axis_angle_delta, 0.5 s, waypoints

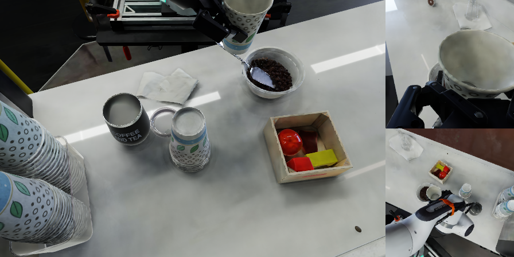R 346 117 202, 9 85 -52, 99 -12 -2, 77. Camera 745 21 532, -46 -1 -89, 0 100 -2

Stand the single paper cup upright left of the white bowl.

position: -2.7 21.2 -0.6; rotation: 0.05 -0.04 1.00 27.5; gripper: 7.8
